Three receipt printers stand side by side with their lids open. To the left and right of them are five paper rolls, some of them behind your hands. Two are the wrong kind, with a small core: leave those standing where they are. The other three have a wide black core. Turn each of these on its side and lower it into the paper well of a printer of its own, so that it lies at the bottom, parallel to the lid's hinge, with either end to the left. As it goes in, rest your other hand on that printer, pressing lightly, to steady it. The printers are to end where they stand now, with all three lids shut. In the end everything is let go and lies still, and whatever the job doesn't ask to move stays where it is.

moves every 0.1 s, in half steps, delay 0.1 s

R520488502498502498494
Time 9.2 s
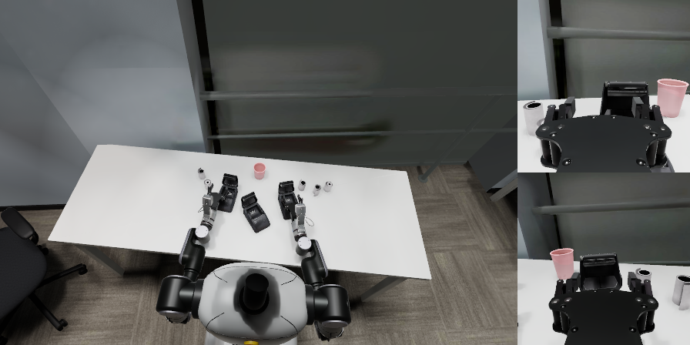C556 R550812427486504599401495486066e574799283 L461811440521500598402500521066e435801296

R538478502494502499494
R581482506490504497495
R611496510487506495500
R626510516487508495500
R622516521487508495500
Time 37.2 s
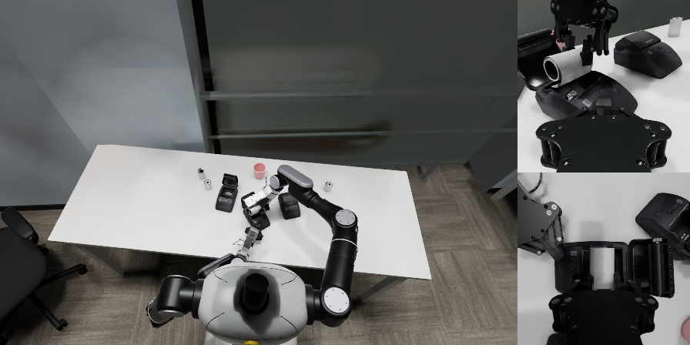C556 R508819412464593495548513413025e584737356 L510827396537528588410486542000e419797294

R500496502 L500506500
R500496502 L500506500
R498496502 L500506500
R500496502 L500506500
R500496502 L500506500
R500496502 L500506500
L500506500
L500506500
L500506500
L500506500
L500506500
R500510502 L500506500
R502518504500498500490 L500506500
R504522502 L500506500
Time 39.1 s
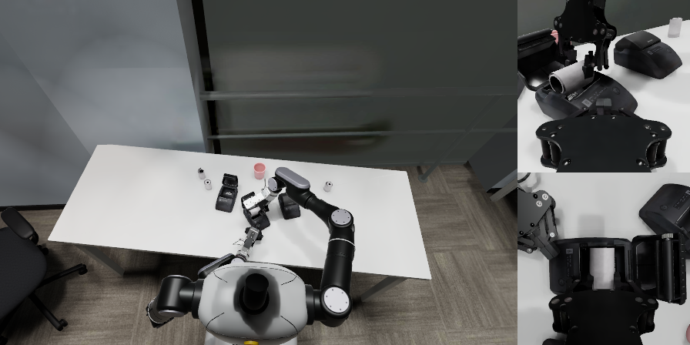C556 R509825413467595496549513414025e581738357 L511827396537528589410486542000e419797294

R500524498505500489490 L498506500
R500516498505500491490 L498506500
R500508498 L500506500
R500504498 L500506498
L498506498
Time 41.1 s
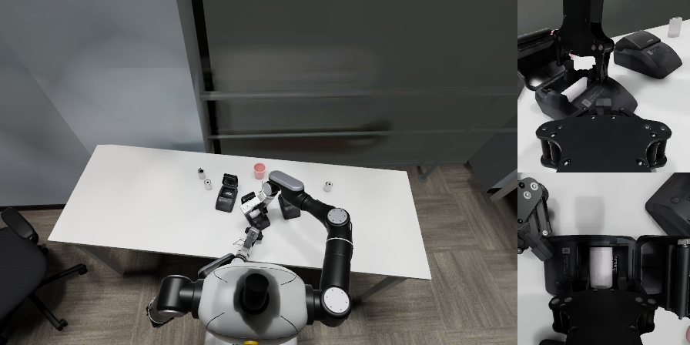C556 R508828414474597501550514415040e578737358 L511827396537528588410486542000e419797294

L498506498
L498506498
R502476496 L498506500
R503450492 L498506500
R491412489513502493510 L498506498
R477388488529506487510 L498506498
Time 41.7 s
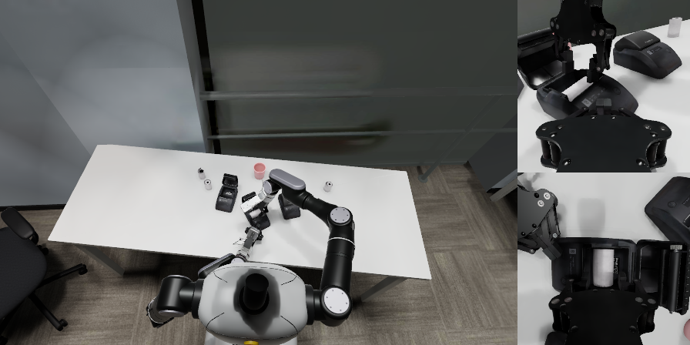C556 R509822412476597501549513414042e580734358 L511827396537528588410486542000e419797294

R461400512537504484523 L501496494
R465430535537504484518 L505486487
R461476556535506483511 L496462482498498498540
R456504568535506483500 L490440481499500494540
R468532549519504490500 L450426501501500492540
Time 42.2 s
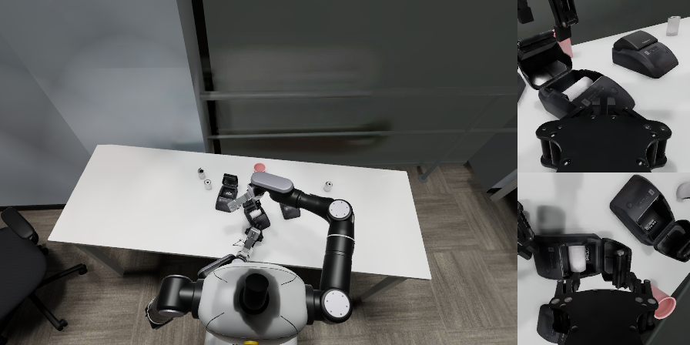C556 R501807419492595531547531418066e576723359 L510824393537530588410486542018e416796293

R486548525506502497500 L415422518501498492520
R512536495 L391430538501498494507
R521518466 L390444547501500494500
R530504451498498502500 L385458559502498496500
R531502443492496501500 L387466563502500496500
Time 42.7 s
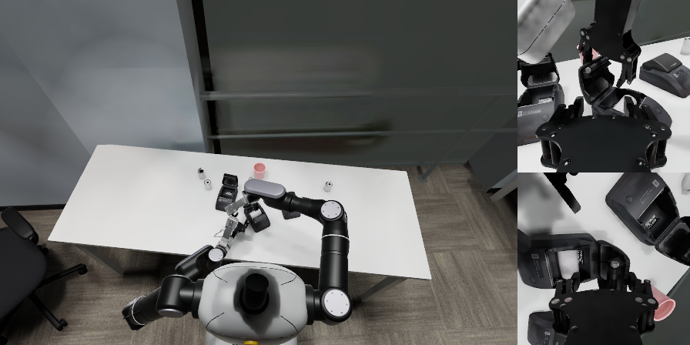C556 R502814419495593536547534418066e572727360 L488810400539529587410493543047e400786292

R531508447488498501500 L388474567504500496500
R529516449486498501500e539508490 L386480571504498498500e462460504
R528530455484498500500 L388488573502498498500e474470506
R522542460484496501500 L391490577502500496500
R514534477490498501500 L393494582
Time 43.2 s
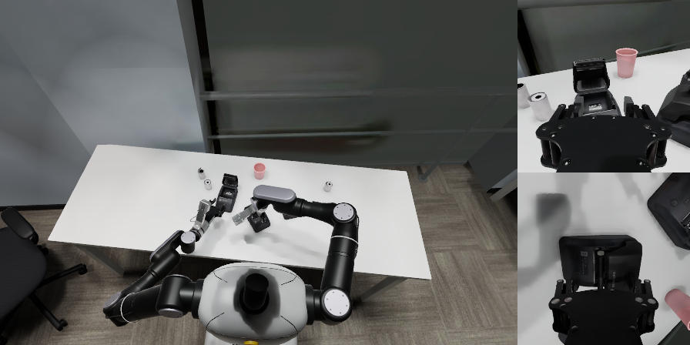C556 R509819405495597524549523416066e581728358 L461807417541528587410497544047e390776294

R509524487 L396494586
R500510498 L402500590504500498500
R498504500 L406504593
L417514600502500498500
L429520603502502498500
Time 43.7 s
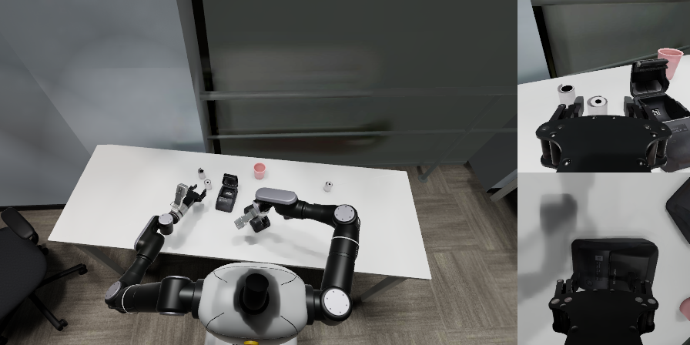C556 R511823402495598520549520415066e583730357 L436810438543528586411499545047e390775304

R498500504 L453524597
R498500504 L472526587504502498500
L498522562
L504514544
L510502521
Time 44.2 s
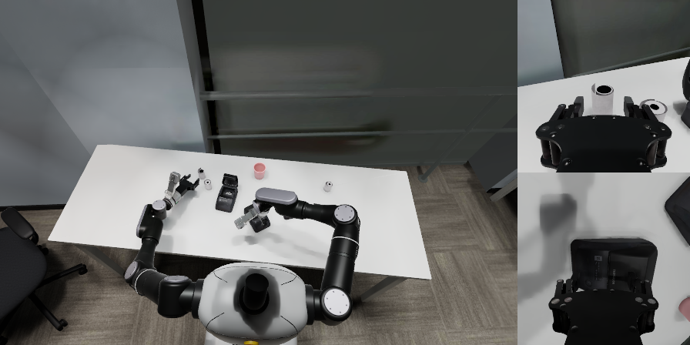C556 R511823403495598521549521416066e583730357 L427818457544527586411500546047e400779323

L507496509
L506492503
L508494501
L508494501
L506494501
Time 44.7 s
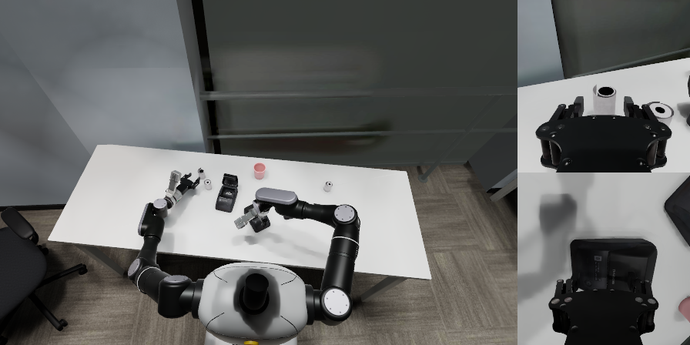C556 R511823403494598521549521416066e583730357 L427819459544526586411500546047e402779325

L506496501
L504496502
hold
hold
hold
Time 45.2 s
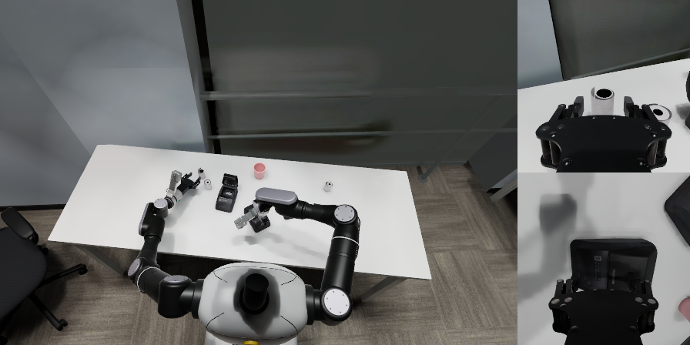C556 R511823403494598521549521416066e583730357 L428818459545526586411500546047e403779326

hold
R500492500 L507512515
R500486500 L517524533
R500472500501506508500 L526536546
R498462500503512516500 L529540552
R498462502506518524500 L522536540
R496470496507522529500 L517528529
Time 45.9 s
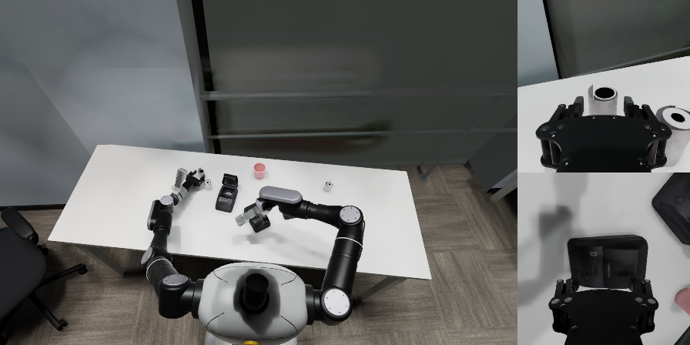C556 R511818404488597523542526413066e588730355 L432825468545526586412499547047e412778337

R497482494504518524500 L505518516
R497488492502512518500 L503510508
R495490494501506510500 L498504502500500500460
R497496494 L500504500500500500460
R496496496 L500502498500500500465
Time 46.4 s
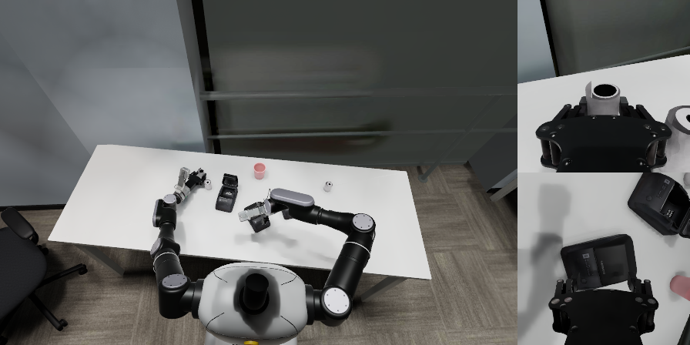C556 R511814403477593529526535410066e597734351 L434828471545525586411499546031e419776344

R498498496 L500502498500500500475
R498498496 L500504498498500500475
R498498496 L498504498498500500475
R498498498
hold
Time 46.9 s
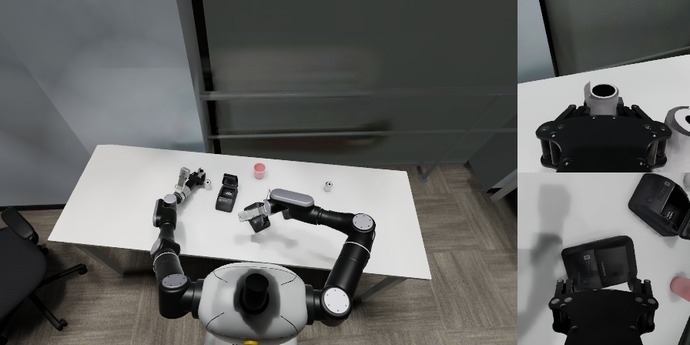C556 R511814403477593529527535410066e597735351 L434828471545526586411499547026e418776344

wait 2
R487490489503508506460 L500478496497506508490
R474482478505516514460 L499454494494514517490
R441486491506524524460 L512422477491524531490
R419494512509532529465 L528408461486530542490
R410502527509536533477 L549416445488534543490
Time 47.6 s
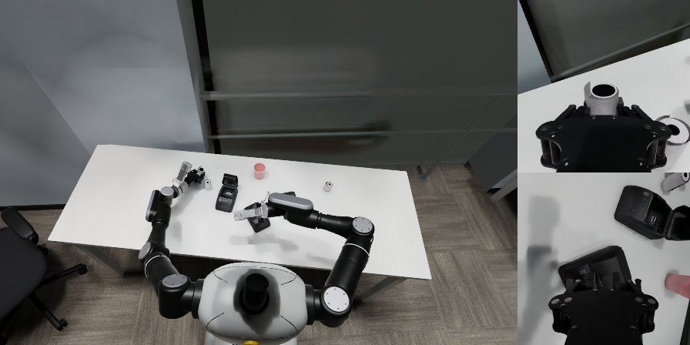C556 R503811403471588537509542409017e596742349 L436820467549540577418490557026e409773339

R415510532507536535492 L560438438488532543490
R423520537507536535500 L568464435486532544490
R427526537505536534500 L571474439486534544490
R435534536505538534500 L567486445486532544490
R437536536507538533500 L566490450486532544490
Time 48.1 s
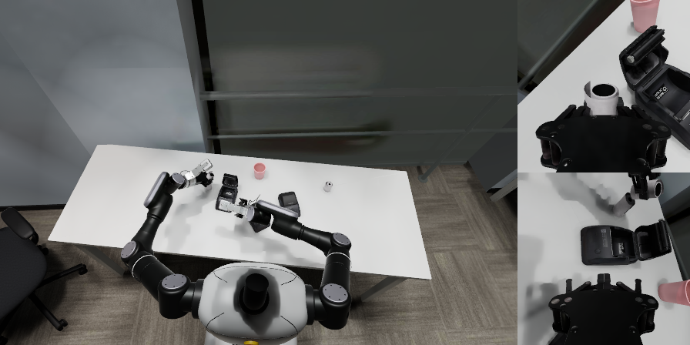C556 R482812413461572557467547418000e581768344 L450811451546570555446473580026e398763338

R447550531505538534500e425576447 L564500456486532544490
R453556531505538534500e425562449 L563504460488532543490
R472558525507536529500 L557510467486532544490
R479556516507534529500 L554512471486532544490
R493546507504526522500 L546516482488530543490
